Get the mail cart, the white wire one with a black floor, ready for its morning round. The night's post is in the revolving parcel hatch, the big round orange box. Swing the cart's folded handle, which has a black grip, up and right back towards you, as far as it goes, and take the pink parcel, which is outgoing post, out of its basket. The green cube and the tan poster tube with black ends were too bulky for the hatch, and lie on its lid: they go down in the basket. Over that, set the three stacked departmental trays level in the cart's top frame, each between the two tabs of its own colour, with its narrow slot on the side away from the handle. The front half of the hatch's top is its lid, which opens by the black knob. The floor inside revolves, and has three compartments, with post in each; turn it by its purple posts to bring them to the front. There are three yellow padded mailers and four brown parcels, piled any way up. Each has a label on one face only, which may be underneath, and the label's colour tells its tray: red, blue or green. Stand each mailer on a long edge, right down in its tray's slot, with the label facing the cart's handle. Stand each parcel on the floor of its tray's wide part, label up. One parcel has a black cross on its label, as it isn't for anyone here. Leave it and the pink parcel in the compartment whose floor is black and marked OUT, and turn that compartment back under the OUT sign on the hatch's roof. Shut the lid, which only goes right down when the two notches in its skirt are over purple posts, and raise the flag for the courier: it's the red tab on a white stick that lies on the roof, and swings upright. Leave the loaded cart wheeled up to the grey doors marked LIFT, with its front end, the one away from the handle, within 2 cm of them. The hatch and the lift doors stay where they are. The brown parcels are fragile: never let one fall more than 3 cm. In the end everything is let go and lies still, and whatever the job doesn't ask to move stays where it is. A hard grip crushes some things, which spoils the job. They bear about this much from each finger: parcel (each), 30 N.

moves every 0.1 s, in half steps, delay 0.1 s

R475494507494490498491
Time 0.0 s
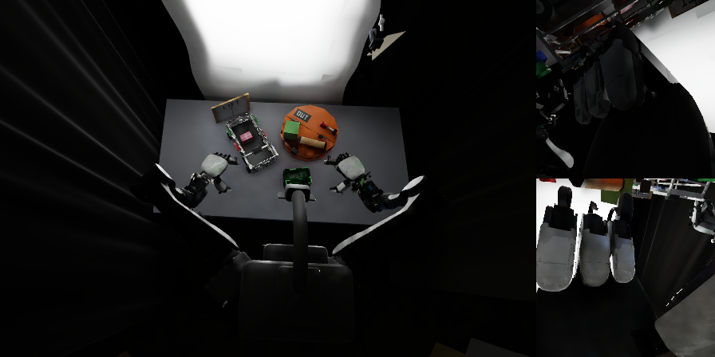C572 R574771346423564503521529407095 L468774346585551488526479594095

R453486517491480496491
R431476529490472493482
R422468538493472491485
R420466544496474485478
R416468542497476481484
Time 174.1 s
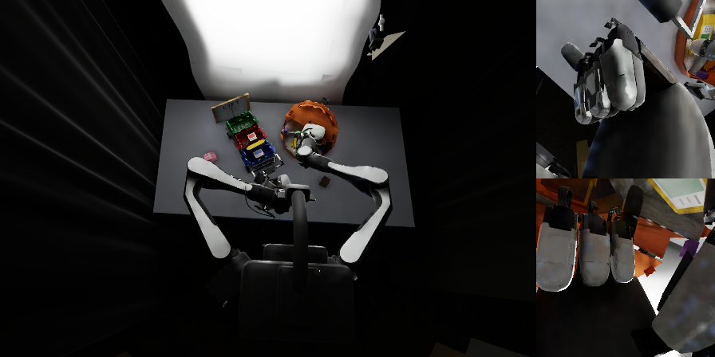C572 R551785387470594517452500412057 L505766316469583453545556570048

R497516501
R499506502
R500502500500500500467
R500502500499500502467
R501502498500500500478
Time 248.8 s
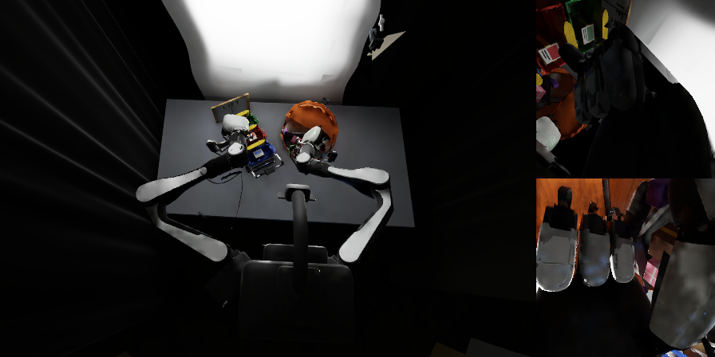C572 R570780379539592497494499400018 L477743371539592506486499599042

hold
R478500490500486500490
R457500479500474500490
R436500477499464502490
R424500480499458502490
R421500492499458502490
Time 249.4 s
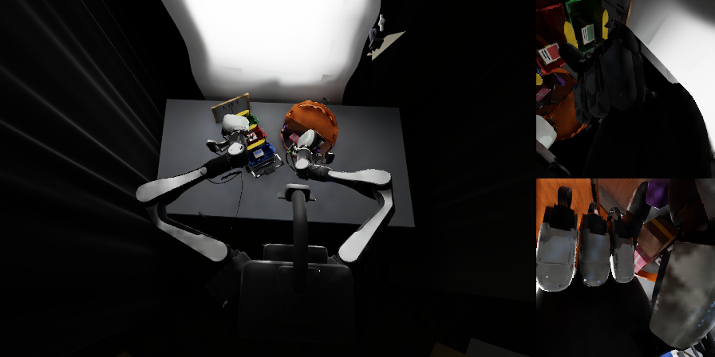C572 R564780377540592504510500401018 L477743371539592506486499599042

R417500501499460502490
R420502513499468502490
R425502522499476502490
R434502532499490502490
R440502537500498500490
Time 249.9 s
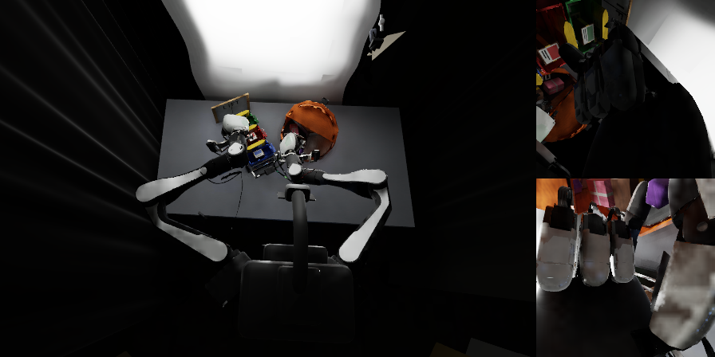C572 R544780378537592515539499408018 L477743371539592506486499599042

R447500547
R452502551
R460502557
R465502561
R474502565
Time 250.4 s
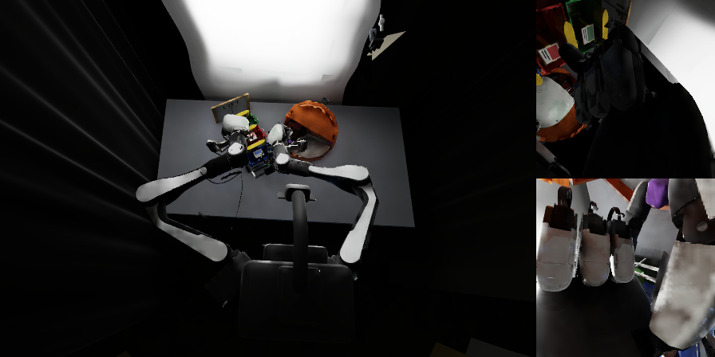C572 R532780390536592516541500409018 L477743371539592506486499599042

R481502568
R492500560
R499500552
R503502528
R504502511
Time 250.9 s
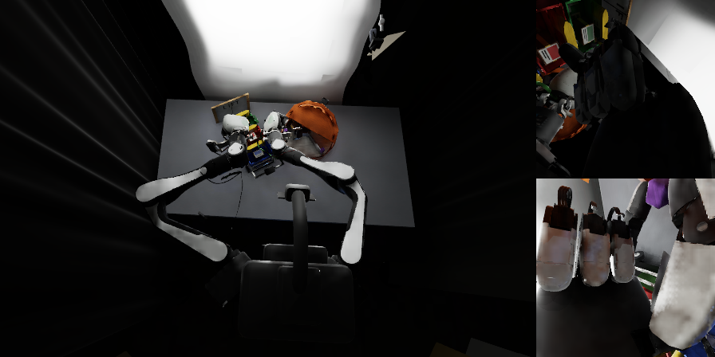C572 R528780404536592516541500409018 L477743371539592506486499599042

hold
R505502498
R505500498
R505500498
hold
hold
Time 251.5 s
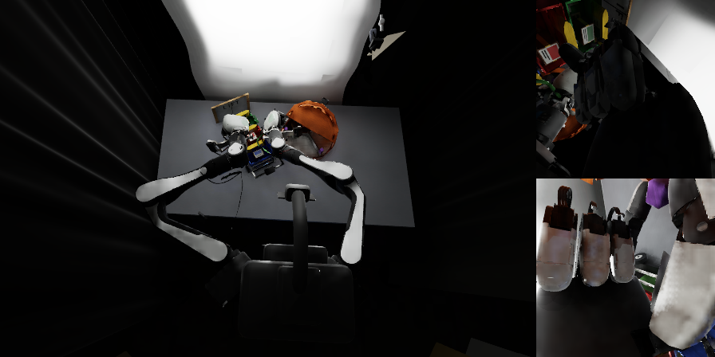C572 R528780405536592516540500408018 L477743371539592506486499599042

hold
R503502499499502502531
R503502499499500502531
R503500499500500500525
R500498500500500500515
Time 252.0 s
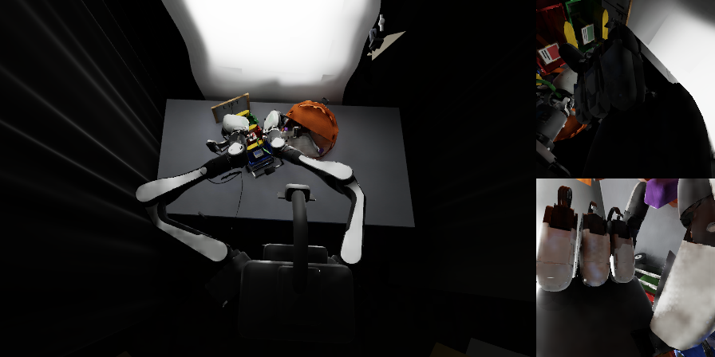C572 R528780405536592515539499408031 L477743371539592506486499599042

R499498502502500501510
R499500502502500501507
R500500500501498498506
R500500500500500500505
R498500499500500500505
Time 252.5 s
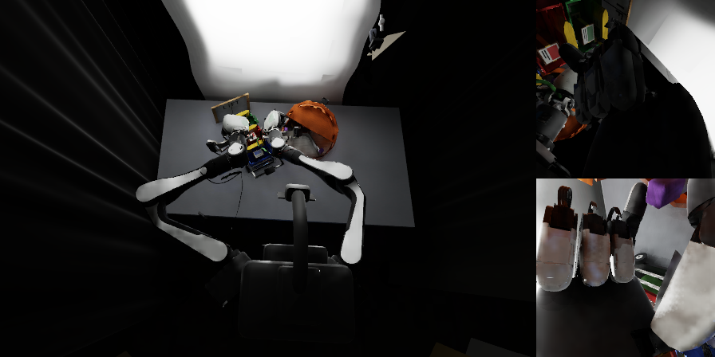C572 R528780405536592515539500408038 L477743371539592506486499599042

R500500500500500500505
R500500500500500500505
R500500500500500500505
R500500500500500500505
R500474500
R500448500
R503424503503488508505
R508414508507476514505
R547410518511462520509
R581408529516452524509
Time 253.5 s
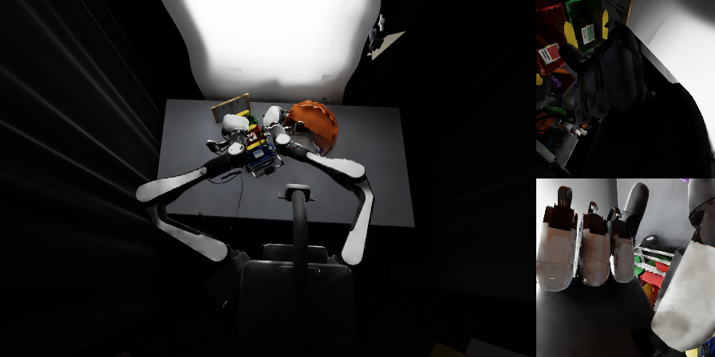C572 R527767405528594521551504414040 L477743371539592506486499599042

R617400537514454519513
R641396541509458508511
R643400547500464504513
R640408545494468499511
R633428544486478492509
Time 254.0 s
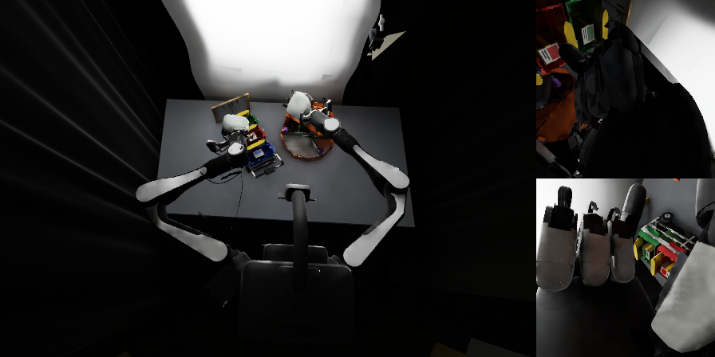C572 R548745412504595532579516441049 L477743371539592506486499599042

R615444541479488493507
R587462535477496492505
R557474529476502494505
R522500520484502497505
R498520514492498499500
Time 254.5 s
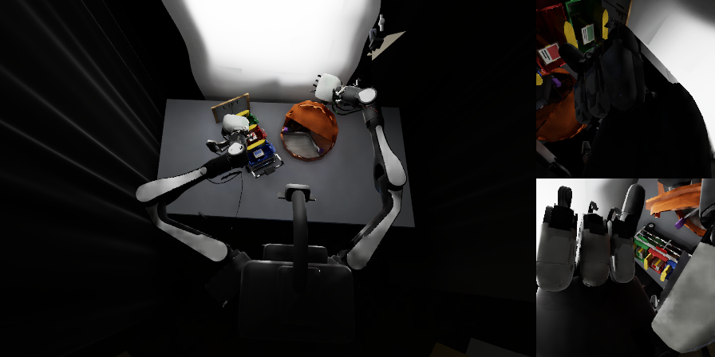C572 R572736420509598516583501444052 L477743371539592506486499599042

R489522506496496500500
R491512501
R497502501
hold
hold
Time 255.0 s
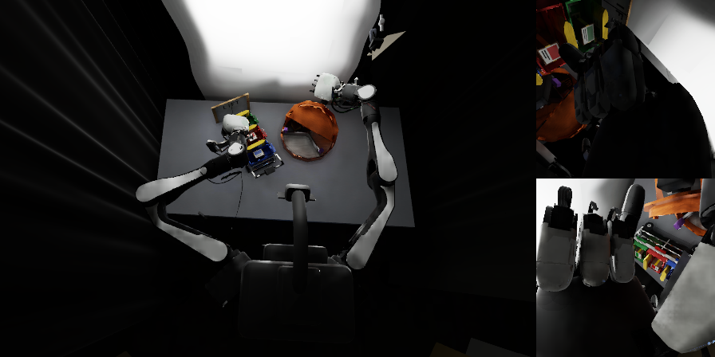C572 R571738421508599513584500445053 L477743371539592506486499599042

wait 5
R491498505
R482496512
R480510511
R484528506
R493538501
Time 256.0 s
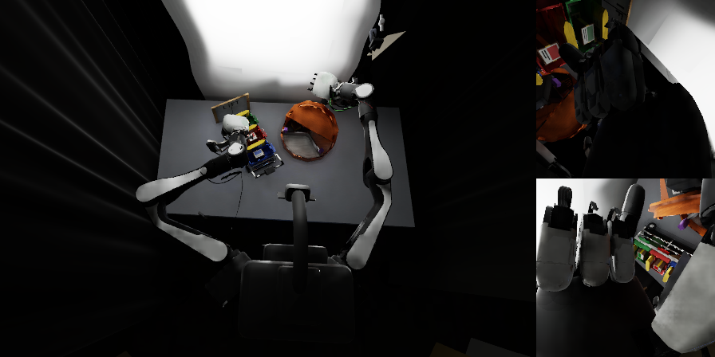C572 R568739423508599513584501445053 L477743371539592506486499599042

R501542498
R504532500
R503526499
R500514500
R500506500
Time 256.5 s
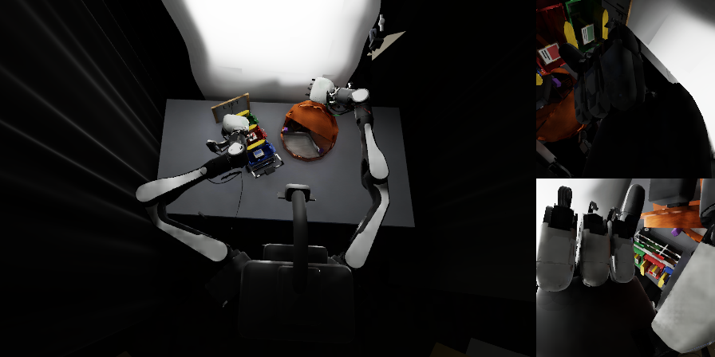C572 R568746423508599512584500446053 L477743371539592506486499599042

R500502500500500500460
R500500500500500500460
R500500500501500498469
R499498502500502500486
R501498503500502500486
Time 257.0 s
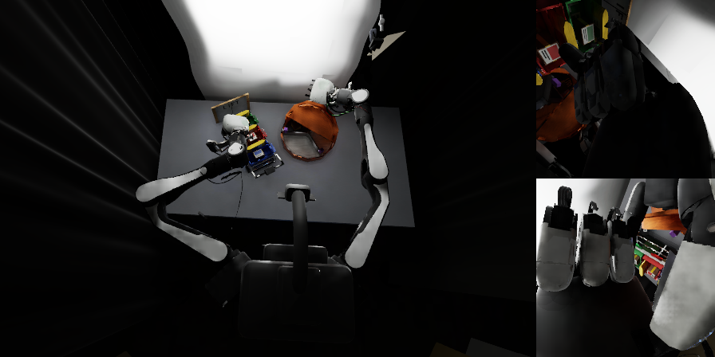C572 R568747423508599512584499446028 L477743371539592506486499599042

R501500503500500500486
hold
hold
hold
hold
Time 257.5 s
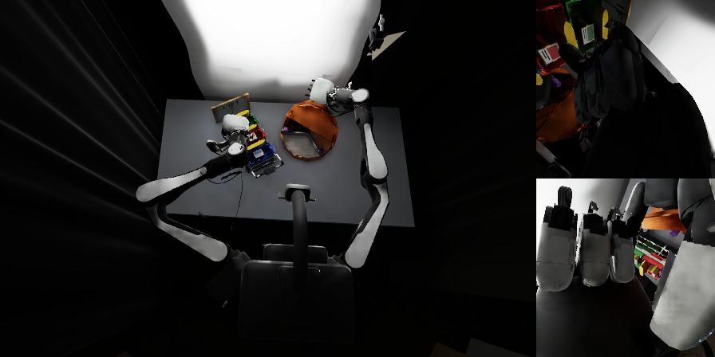C572 R568747423508599512584499446028 L477743371539592506486499599042

R487486484
R479472469497500501490
R468464449490500509490
R462462438484498513490
R459470432477498518490
R456478431471496522490
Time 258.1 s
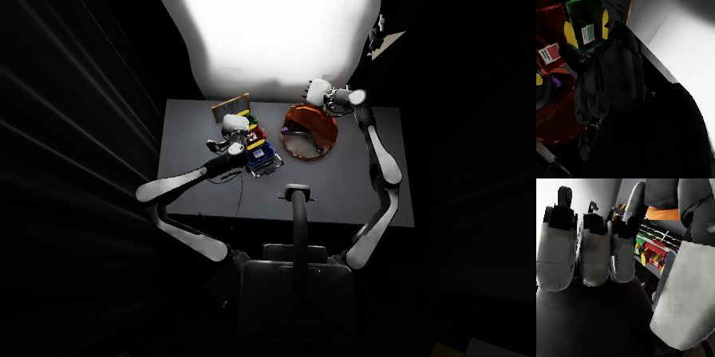C572 R563741414505600505583498444028 L477743371539592506486499599042

R457488429463496525490
R457494429457496529490
R456504431459498528490
R456512435464498524490
R459524434466496522490
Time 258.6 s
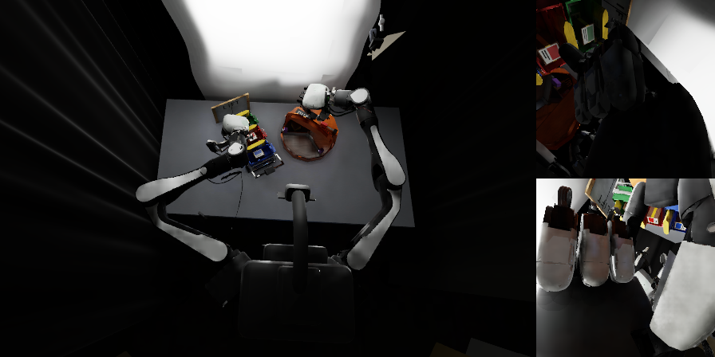C572 R553740399484595474583499444028 L477743371539592506486499599042

R461530435467496521490
R463540438470498520490
R464546441472498519490
R467554445476498516490
R471558451478498515490
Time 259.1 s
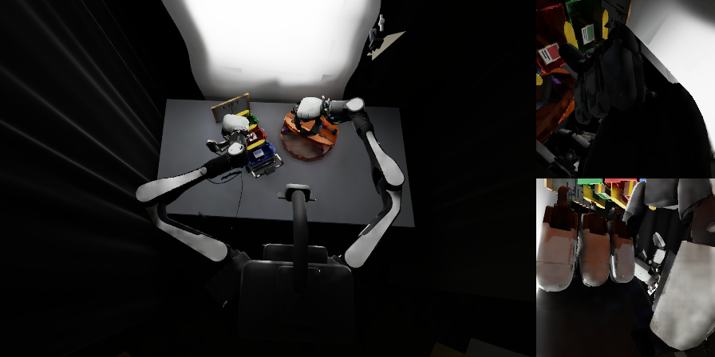C572 R543748385468581451583499445028 L477743371539592506486499599042

R477564457485498509490
R479568463489498504490
R483572469495498502490
R485574474
R490564483
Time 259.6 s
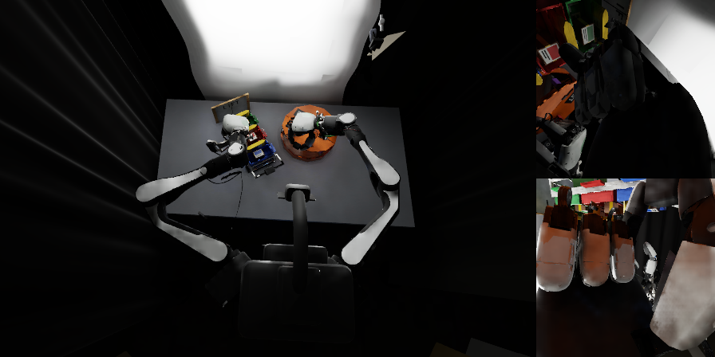C572 R538763376463574444584500445028 L477743371539592506486499599042

R497550488
R497526492
R498510495
R500500496
R498498495
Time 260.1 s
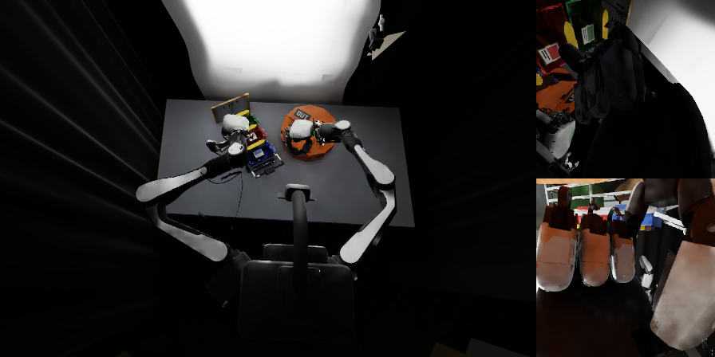C572 R537772375464574444584500446028 L477743371539592506486499599042

R498498495
hold
R501500498497498501535
R501500498497498501535
R499500497497500501525
R501500498500500500516
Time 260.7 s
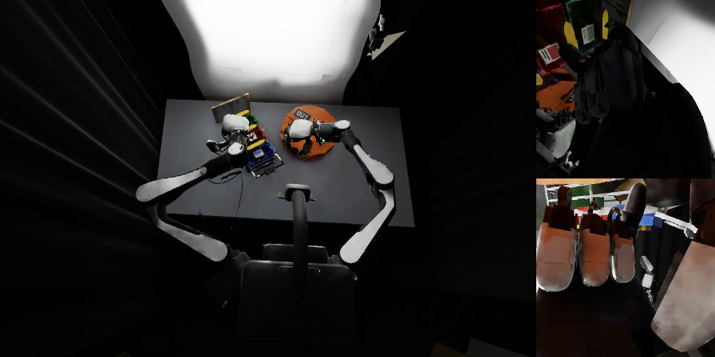C572 R537772375464574443584500446044 L477743371539592506486499599042

R504500500500500500510
R503500499500500500508
R502500501500500500506
R502500501500500500505
R502500501500500500505
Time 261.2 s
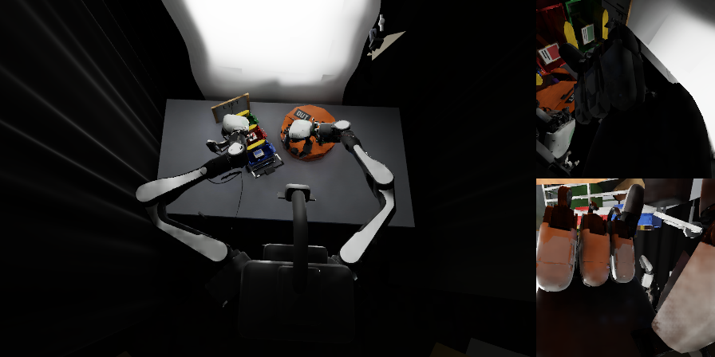C572 R536772374464573443584500446052 L477743371539592506486499599042

R500500500500500500505
R500500500500500500505
R500500500500500500505
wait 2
R500472500
R500444500
R506432507511514500500
R512436512517528501500
R539456517519548495489
R561472526522564490489
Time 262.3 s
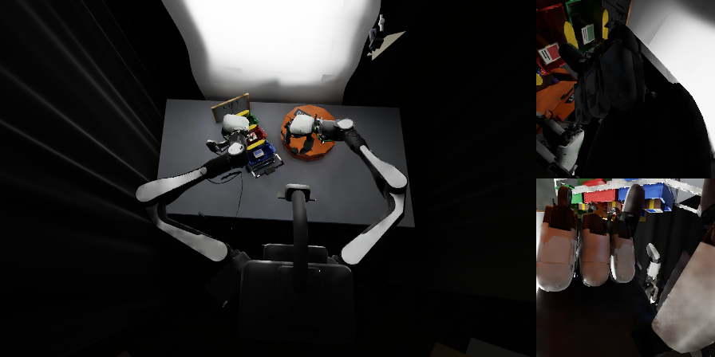C572 R537761376457577452577503436053 L477743371539592506486499599042

R574480530521574483481
R576482526515574480484
R570482524511574479485
R563480525509574480492
R562478533508570475500
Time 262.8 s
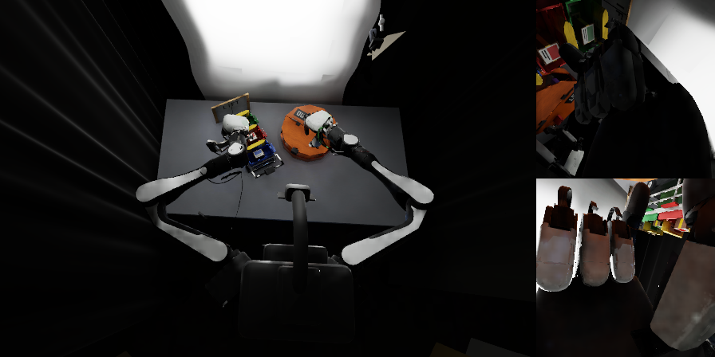C572 R553757384453588492526506404032 L477743371539592506486499599042

R555480530500570476500
R546482529492570477500
R536482528488568477500
R523488527485564478500
R515494526483560479500
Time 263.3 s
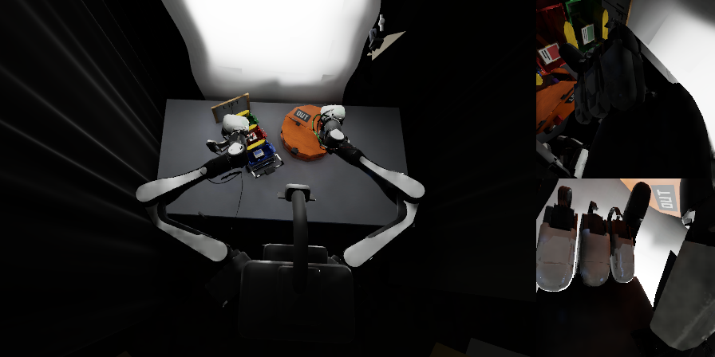C572 R569754391477597511468503405030 L477743371539592506486499599042

R500512524488538486500
R490528524494520493500
R489522515497506497500
R493512506
R497502503
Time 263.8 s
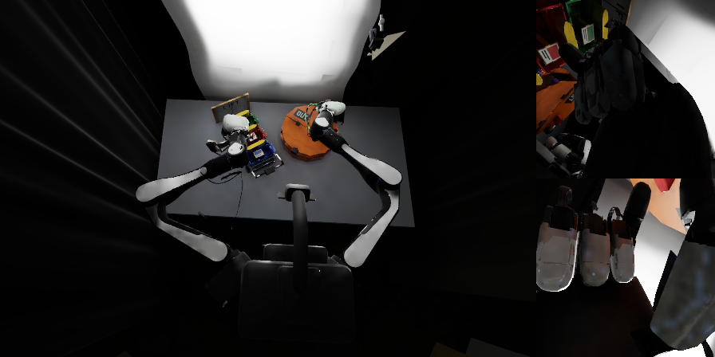C572 R570757395488599508446500416030 L477743371539592506486499599042

hold
hold
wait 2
R501510518
R504518537
R507528549
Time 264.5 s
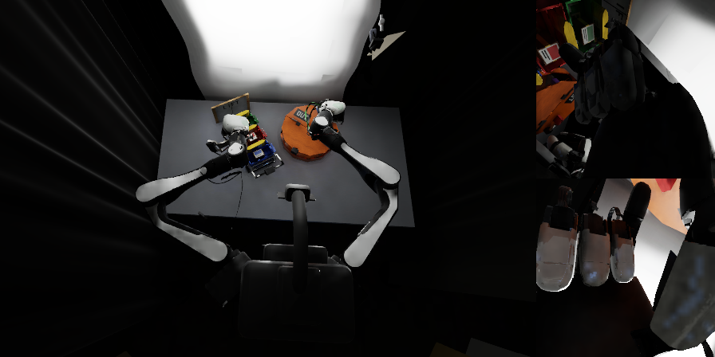C572 R571758397488599508445500416030 L477743371539592506486499599043

R506532553
R500546539
R498554525
R496552509
R497542503
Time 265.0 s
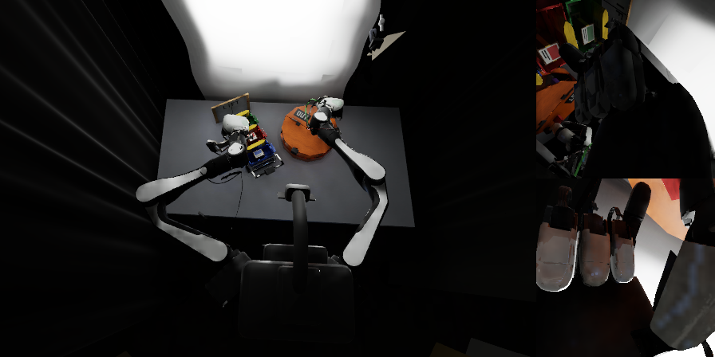C572 R572767406488599508445500416030 L477743371539592506486499599043

R497522501
R499508502
R499500502502500501481
R500498500502500501481
R500498500500500500487
